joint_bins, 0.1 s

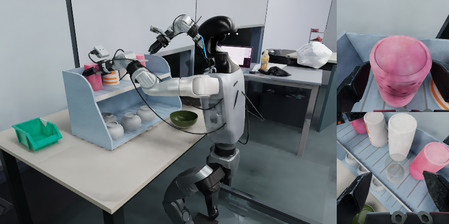R joints -124 -51 64 43 62 74 44, 401 -94 344, 59 49 -65, 64 -77 0, 76. L joints -89 38 -19 40 -54 53 24, 515 190 282, 94 11 -33, 11 -99 -2, 83. Camera -343 922 528, 49 -78 -37, -85 -53 0

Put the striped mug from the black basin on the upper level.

128 128 128 128 128 128 128 232 128 128 128 129 128 127 128 255
